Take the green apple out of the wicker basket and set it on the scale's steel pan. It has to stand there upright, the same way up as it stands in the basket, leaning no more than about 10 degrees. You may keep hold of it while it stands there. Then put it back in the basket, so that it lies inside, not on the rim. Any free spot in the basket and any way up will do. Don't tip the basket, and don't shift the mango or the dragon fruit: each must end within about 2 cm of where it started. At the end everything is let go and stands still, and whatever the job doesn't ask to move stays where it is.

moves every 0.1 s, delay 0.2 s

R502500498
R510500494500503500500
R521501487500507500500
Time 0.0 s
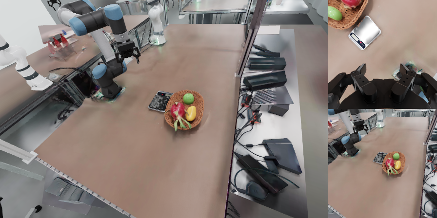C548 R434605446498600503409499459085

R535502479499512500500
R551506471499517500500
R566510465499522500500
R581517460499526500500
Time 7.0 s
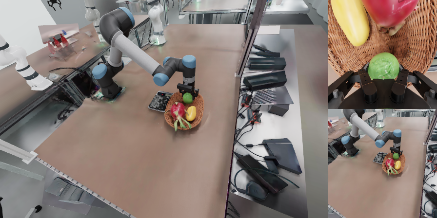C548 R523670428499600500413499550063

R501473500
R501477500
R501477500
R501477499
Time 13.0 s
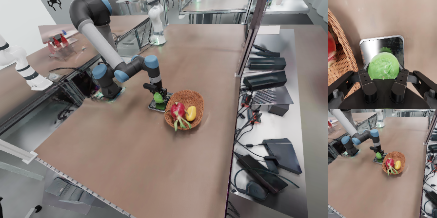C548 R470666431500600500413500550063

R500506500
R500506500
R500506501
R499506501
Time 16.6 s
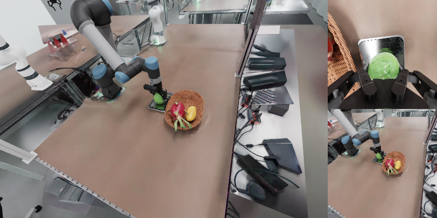C548 R470667431500600500413499550063

R501473499
R501477499
R501477499
R501477499
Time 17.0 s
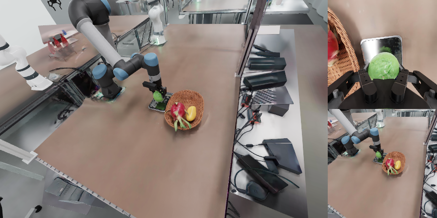C548 R470662431499600500413499550063

R501475499
R501476499
R501481500
R501487500
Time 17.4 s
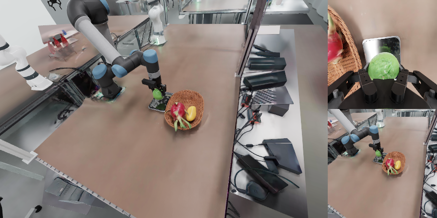C548 R470657431499600500413499550063

R501492500
R501495499
R501496499
R501497499
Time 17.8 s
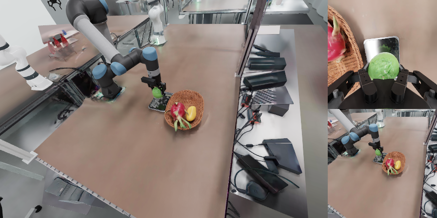C548 R470654431499600500413499550063

R501497500
R501498500
hold
hold
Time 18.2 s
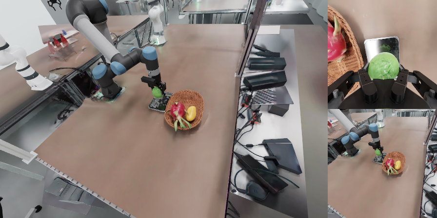C548 R470653431500600500413499550063

R507499498
R525497493
R552496487
R582497482
R607500481
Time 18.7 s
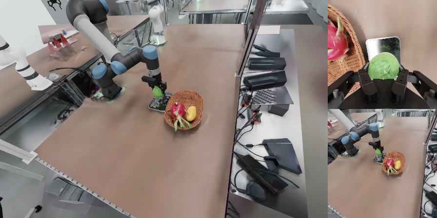C548 R471652431500600500413500550063

R622505485
R625510491
R614514498
R590515502
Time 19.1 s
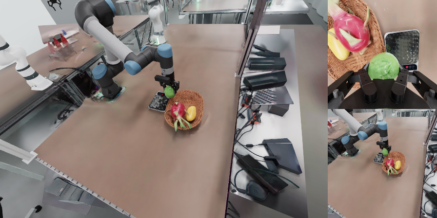C548 R495651426500600500413500550063

R560513503
R535511503
R518508502
R508507502
